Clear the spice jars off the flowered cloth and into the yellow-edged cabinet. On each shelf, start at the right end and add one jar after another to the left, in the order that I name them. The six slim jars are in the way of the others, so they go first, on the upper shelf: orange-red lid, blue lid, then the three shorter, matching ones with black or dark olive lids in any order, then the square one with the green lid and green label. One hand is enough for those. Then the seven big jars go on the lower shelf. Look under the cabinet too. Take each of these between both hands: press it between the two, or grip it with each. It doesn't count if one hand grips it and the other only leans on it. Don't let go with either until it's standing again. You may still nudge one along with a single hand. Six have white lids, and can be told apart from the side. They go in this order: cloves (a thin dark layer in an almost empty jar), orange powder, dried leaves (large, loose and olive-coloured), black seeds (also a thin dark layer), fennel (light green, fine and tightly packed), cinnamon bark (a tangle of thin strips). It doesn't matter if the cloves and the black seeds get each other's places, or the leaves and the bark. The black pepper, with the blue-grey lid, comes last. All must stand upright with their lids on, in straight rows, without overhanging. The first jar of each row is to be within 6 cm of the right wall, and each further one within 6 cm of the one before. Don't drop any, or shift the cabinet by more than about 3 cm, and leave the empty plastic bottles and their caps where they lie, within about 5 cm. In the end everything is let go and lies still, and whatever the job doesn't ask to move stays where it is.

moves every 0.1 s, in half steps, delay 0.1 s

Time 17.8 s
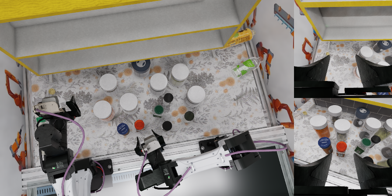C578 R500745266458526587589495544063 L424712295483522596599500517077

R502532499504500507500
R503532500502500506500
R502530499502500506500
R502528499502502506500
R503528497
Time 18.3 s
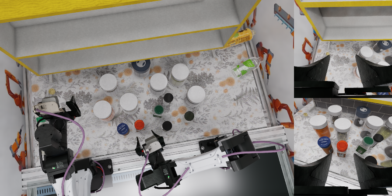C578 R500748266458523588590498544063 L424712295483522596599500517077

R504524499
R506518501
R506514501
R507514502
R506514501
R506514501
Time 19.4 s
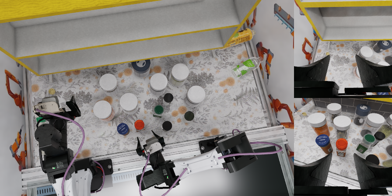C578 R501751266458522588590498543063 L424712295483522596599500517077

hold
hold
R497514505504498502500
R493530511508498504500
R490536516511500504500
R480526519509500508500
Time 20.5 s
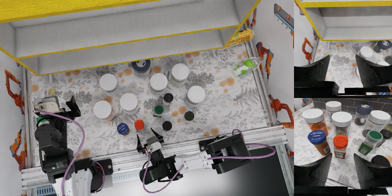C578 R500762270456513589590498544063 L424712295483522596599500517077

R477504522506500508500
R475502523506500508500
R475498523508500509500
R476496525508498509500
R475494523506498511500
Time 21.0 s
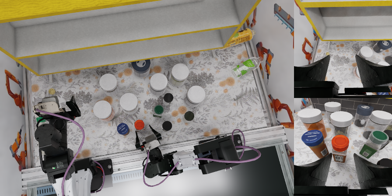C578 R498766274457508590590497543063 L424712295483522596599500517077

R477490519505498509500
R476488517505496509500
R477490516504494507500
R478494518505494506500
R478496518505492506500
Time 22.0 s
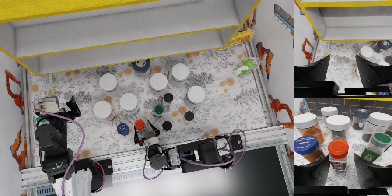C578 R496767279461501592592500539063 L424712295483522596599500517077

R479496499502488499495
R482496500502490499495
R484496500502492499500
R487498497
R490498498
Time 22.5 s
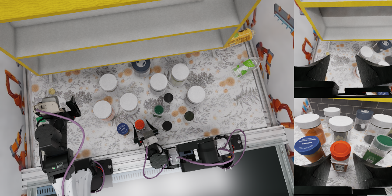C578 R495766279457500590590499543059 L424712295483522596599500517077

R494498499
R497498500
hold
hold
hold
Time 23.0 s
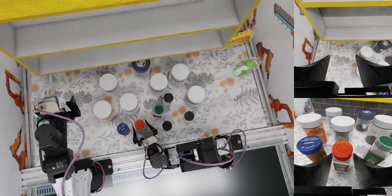C578 R494766279456500590590498544059 L424712295483522596599500517077

hold
R501500502498502501460
R501500502498502501460
R501500502498502501460
R500500500500500500460
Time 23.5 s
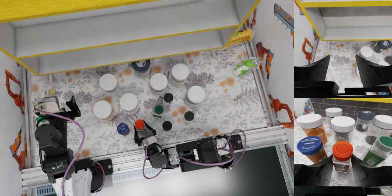C578 R494766279456500590590498544045 L424712295483522596599500517077

R500500500500500500460
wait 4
R502474499
R502448499
R509416498
R515390496499496506490
R525374493499494506490
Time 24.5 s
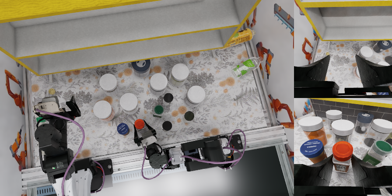C578 R494760279456501590590497544045 L424712295483522596599500517077

R535378492501490502490
R547382495505490493490
R549384493505488488490
R550382501507486486490
R548378508509488485490
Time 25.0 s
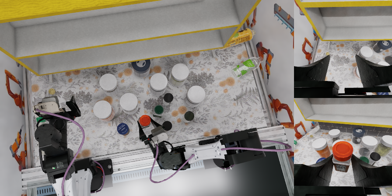C578 R500734280455498589589506545045 L424712295483522596599500517077

R540376527507492486490
R535374546508496488490
R537386570508500488490
R540398584508502488490
R544408588508504488490
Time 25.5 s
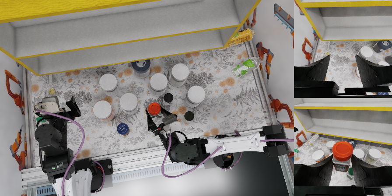C578 R508710289456497590590504544045 L424712295483522596599500517077

R547410588505504491490
R555410586504502492490
R561410587503502495490
R560420570503500497490
R553432555503498500490
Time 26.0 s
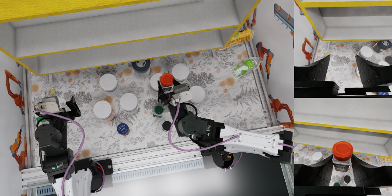C578 R520694311468497595595498532045 L424712295483522596599500517077

R548440543501496502490
R532450523502494506490
R540444524504496507490
R547438526505498509490
R560426536505502512490
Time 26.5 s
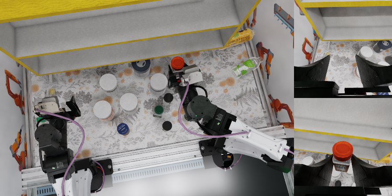C578 R528689322472501596596494528045 L424712295483522596599500517077

R549430522506500513490
R545432517506500513490
R549438519506500511490
R563432529506504511490
R549440519508502509490
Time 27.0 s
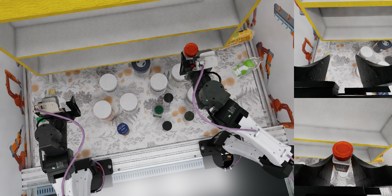C578 R539682331479502598598495521045 L424712295483522596599500517077

R545444517508502509490
R546452522506502508490
R561448533506508508490
R545450523506506508490
R539456522506504508490
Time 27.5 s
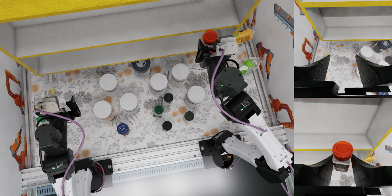C578 R553676339489502599599496511045 L424712295483522596599500517077

R544462526505506506490
R555462532507508505490
R546460524508508506490
R531462516511504507490
R523462512511502507490
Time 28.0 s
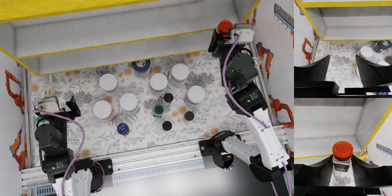C578 R564675346498505600600496502045 L424712295483522596599500517077

R524462514511502507490
R523460512511502507490
R516458507514500507490
R511458504514500507490
R510458502514500507490
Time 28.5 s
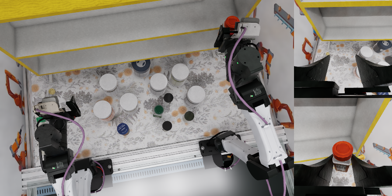C578 R570675349503506600600496497045 L424712295483522596599500517077

R509458505514500507490
R511460504512500505490
R510460502512500505490
R503460497512498505490
R499460496515498506490
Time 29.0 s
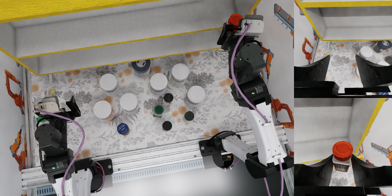C578 R573675351506507600600496495045 L424712295483522596599500517077

R496460495515498506490
R496460495515498506490
R496460495515498506490
R496460495515498506490
R496460495515498506490
R496462495514498504490
R499466496512498505490
R501476494508498504490
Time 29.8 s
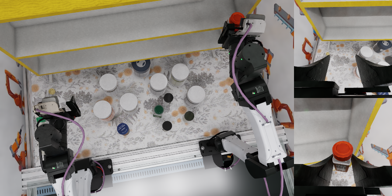C578 R573672351506504600600498495045 L424712295483522596599500517077

R499486496
R499494496
R501496494
R502498496
R502498496
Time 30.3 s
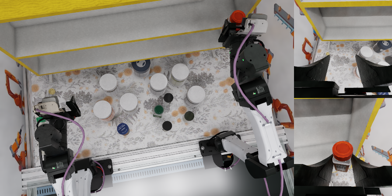C578 R573670352504501600600499496045 L424712295483522596599500517077

R502498496
R502500496
R502500496
hold
R500504500
R498506501
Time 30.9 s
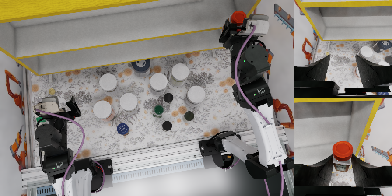C578 R573669351504500600600500496045 L424712295483522596599500517077

R500506500
R501506502
R501506502
R500506500
R499504524
R501504546
R500504572
R497514591
R493516599
R492510594
R493500568
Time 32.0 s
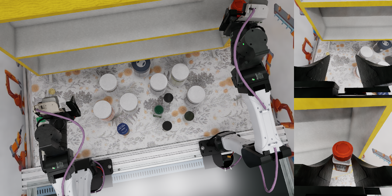C578 R574670363505503600600499495045 L424712295483522596599500517077

R494512549506498501490
R495524535506498501490
R498534535
R498542533
R498542525
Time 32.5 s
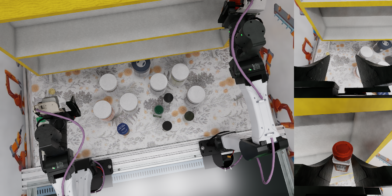C578 R573671369504501600600499496045 L424712295483522596599500517077

R497538521
R498542520
R500538516
R500530513
R500524510
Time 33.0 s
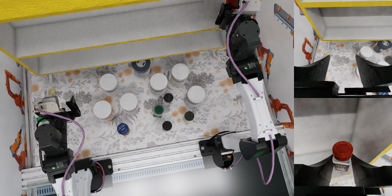C578 R573677371504503600600499496045 L424712295483522596599500517077

R501522507
R501516504
R503510503
R503510500
R503510500
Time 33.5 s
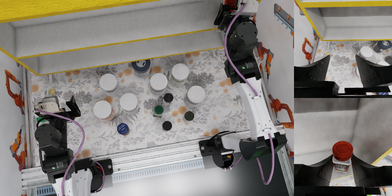C578 R573679372504502600600499496045 L424712295483522596599500517077

R503512500
R503512500
R503510500
R503510503
R503510503
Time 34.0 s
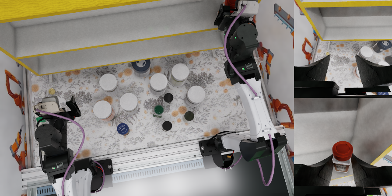C578 R573679371504500600600500496045 L424712295483522596599500517077

R503510503
R501510502
R501510502
R501510502
R501510502
R501510502
R501510502
R501510502
R501510502
R501510502
R501510502
R501510502
R500508500
R500508500
R501508502
R500508500
R500506500497500500522
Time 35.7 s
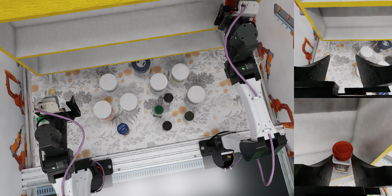C578 R573679372504499600600500496045 L424712295483522596599500517077

R501502502497500500522
R499500477497500500520
R494486455
R490474431
R489456414510498502500
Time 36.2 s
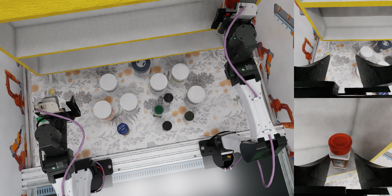C578 R574684369504506600600498496066 L424712295483522596599500517077

R478450407512500505500
R471460408509502505500
R472474428507502505500
R463490440502504506500
R457498445501504507500
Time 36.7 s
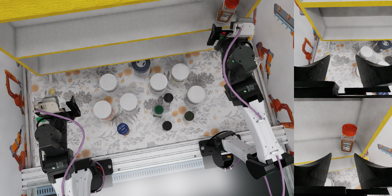C578 R567681353500504600600498500066 L424712295483522596599500517077

R443502440499504508500
R463494452500506510500
R467492457502506512509
R463494455503506513509
R445500449501504514506
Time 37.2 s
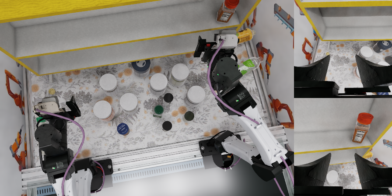C578 R556685344497509600600497503071 L424712295483522596599500517077

R459496459503504513500
R464496462501504514500
R458504462500504513500
R442508454500500513500
R454506463499500511500
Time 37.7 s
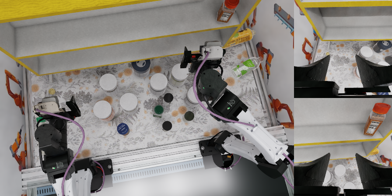C578 R544688336492511599600500508074 L424712295483522596599500517077

R458510467499502511500
R451516465498502510500
R433526456496498508500
R446522469498500507500
R451524468498502507500
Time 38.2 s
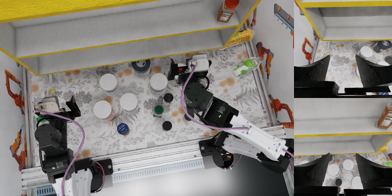C578 R532692327486512598599502514074 L424712295483522596599500517077

R450522464499502508500
R437524451498498510500
R450518464499500508500
R454518463499502508500
R452522457499502508500
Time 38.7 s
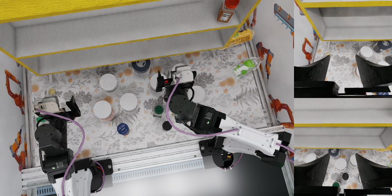C578 R522698319480515597598503519074 L424712295483522596599500517077

R440528446499498508500
R453524458498500507500
R457524460501502507500
R456524456501502507500
R445530442501498507500
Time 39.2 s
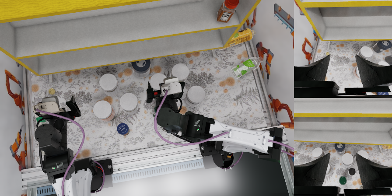C578 R513704310475516596597504524074 L424712295483522596599500517077

R455522454501500507500
R460524455501500507500
R459524451502500509500
R452532438501498507500
R459528451501500507500
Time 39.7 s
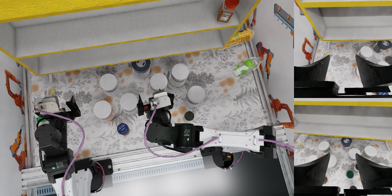C578 R504710300469517594595504530074 L424712295483522596599500517077

R461528452501500507500
R464528450501500507500
R458536436502496506500
R465530448
R469532450502498506500
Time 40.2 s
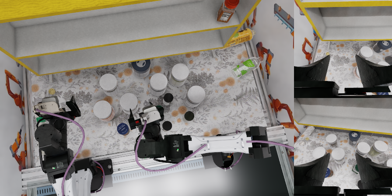C578 R495718289463518591593504537074 L424712295483522596599500517077

R468536449502498506500
R462546438502496506500
R467536450502498506500
R471540452502498506500
R473542452501500507500
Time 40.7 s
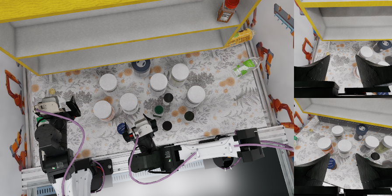C578 R490727279458520588590501543074 L424712295483522596599500517077

R470554444501498507500
R475546453502498506500
R480548457502498506500
R480546460502500506500
R477546457501500507500
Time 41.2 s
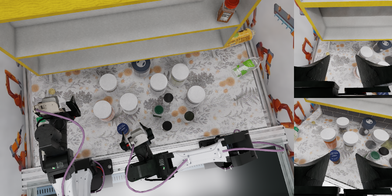C578 R487738271454522586588499547074 L424712295483522596599500517077

R480544460502500506500
R483534467504500507500
R488526473504502507500
R488522476504502507500
R489518478504502507500
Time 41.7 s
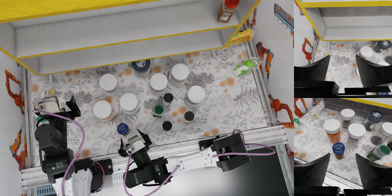C578 R484747265452524584586498550074 L424712295483522596599500517077

R489516480504502507500
R490514482504502507500
R490516482504502507500
R492516481505502506500
R492514484505502506500
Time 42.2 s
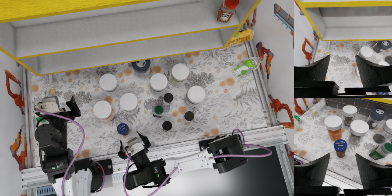C578 R484750263451524584586498551074 L424712295483522596599500517077

R493508485505504506500
R494504489504504507500
R494500489504504507500
R495498491505504506500
R495498491505504506500
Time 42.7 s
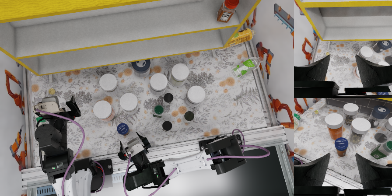C578 R483752262450525583586498552074 L424712295483522596599500517077

R495498491505504506500
R494496492505504506500
R495492497502502506500
R493488498502502506500
R494488499
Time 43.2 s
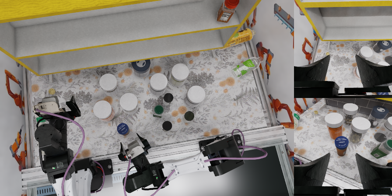C578 R484753261451522584586498551074 L424712295483522596599500517077

R494492499
R496494498
R496496498
hold
hold
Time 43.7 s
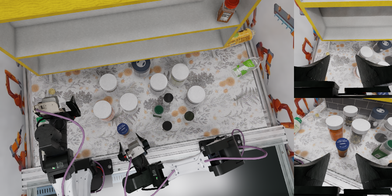C578 R483751261451521585587500550074 L424712295483522596599500517077

hold
hold
R497518505503500500500
R493534511507500502500
R491546520510500502500
R494554528511500501500
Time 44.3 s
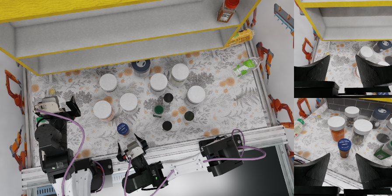C578 R481753261450519585586501551074 L424712295483522596599500517077

R491544530512500505500
R488532536512502508500
R485524538512502511500
R485520538512502511500
R485518538510502510500
